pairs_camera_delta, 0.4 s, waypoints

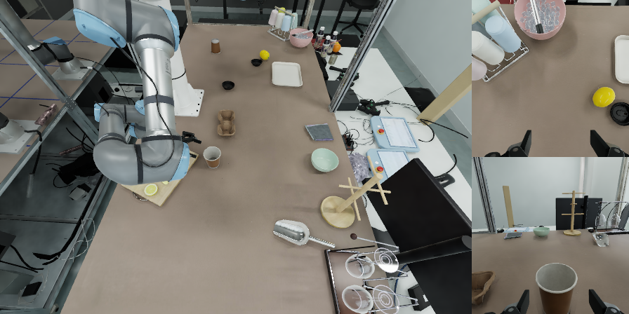R -183 -37 1003, 93 31 16, -17 81 -56, 88. L 197 -1133 1582, 14 56 82, -3 83 -56, 87. Camera 914, 1 -57 -82

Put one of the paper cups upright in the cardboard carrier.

R: position x=+21 y=+37 z=+49
